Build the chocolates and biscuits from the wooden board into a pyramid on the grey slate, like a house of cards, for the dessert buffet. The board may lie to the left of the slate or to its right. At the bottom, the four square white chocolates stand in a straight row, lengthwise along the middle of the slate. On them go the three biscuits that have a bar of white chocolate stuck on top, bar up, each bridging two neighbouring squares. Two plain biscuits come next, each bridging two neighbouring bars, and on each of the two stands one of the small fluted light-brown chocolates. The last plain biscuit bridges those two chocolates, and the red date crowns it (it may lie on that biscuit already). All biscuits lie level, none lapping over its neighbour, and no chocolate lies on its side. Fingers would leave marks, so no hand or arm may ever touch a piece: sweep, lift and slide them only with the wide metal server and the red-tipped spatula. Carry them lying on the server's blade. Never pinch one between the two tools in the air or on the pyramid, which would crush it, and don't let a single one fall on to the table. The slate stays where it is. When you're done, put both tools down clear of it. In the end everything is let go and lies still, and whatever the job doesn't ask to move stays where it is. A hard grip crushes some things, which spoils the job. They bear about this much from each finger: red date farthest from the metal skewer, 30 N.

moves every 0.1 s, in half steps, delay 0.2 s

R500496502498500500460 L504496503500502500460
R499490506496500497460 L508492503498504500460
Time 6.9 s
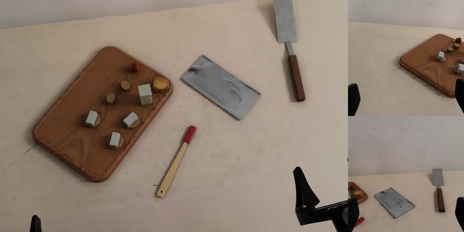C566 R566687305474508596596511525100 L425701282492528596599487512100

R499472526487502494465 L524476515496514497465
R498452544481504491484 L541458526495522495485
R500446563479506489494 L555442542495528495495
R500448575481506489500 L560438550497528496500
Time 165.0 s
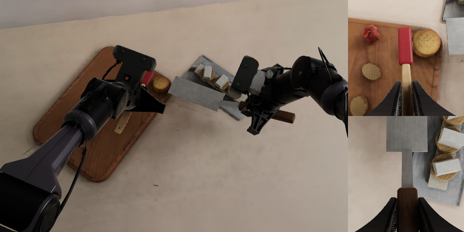C566 R541725350467593516542499591020 L479726359519585549592503460010

R492508501 L499522496
R492508501 L499522496
R492508501 L499522496
R494508499 L499518496
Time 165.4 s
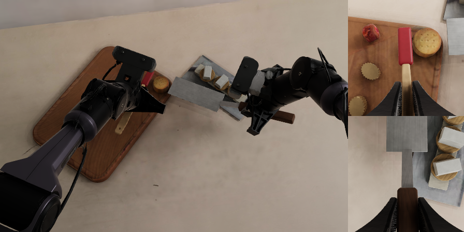C566 R540725350467593516542499591020 L479727359519585549592503461010

R496504499 L498512498
L500504500
hold
hold
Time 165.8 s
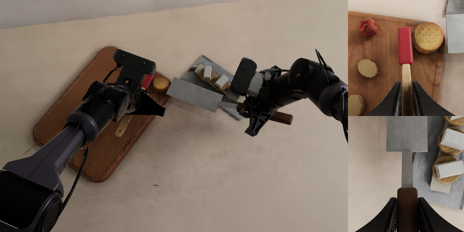C566 R540726350466593516542499591020 L479730359518586548592503461010

hold
R498502500 L500502500
L498504502
R498506500500498500490 L498506502
R498508498 L496510499
R498508498 L496510499
R500506498 L496510499
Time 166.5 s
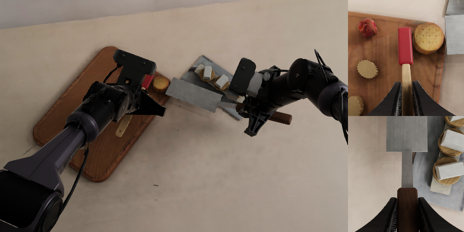C566 R539727350466593516541499591020 L479730359518586549592503461010

L496506499
L496504499
L496502499
L496502501
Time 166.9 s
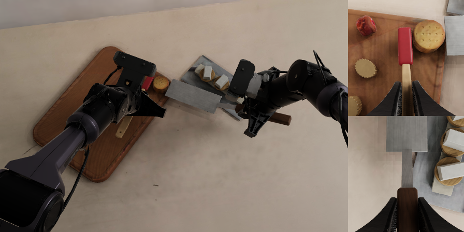C566 R539727350466593516541499591020 L479731359518586548592503461010

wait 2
L500500500
L504500499
L511500495
L519500492500504500490
L526500489
L528500488500506500490
L528498488500506500490
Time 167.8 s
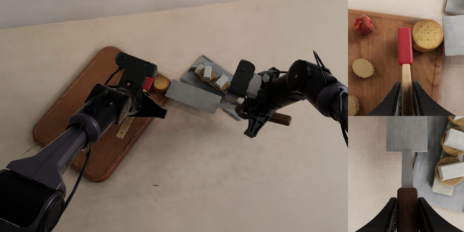C566 R539727350466593516541499591020 L481731358518586548592503460010

L528500488500506500490
L526500487
L526500489500506500490
L519500490
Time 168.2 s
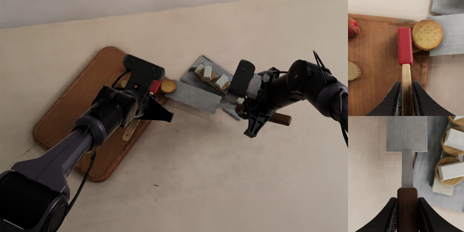C566 R539728350466593516541499591020 L485731356520586548590503457010

L515500494
R498498500 L506496499
R498496500 L498494502
R500492500 L494488503500498500490
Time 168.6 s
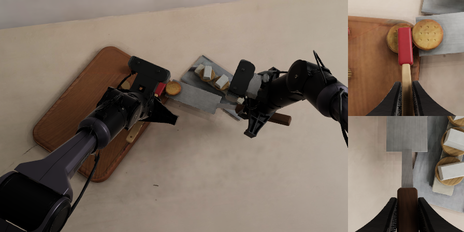C566 R539728350466593516541499591020 L486731356521586548590503456010

R500486500 L489482505
R500482500 L492476503
R500478500 L494468501
R500478502 L496470503
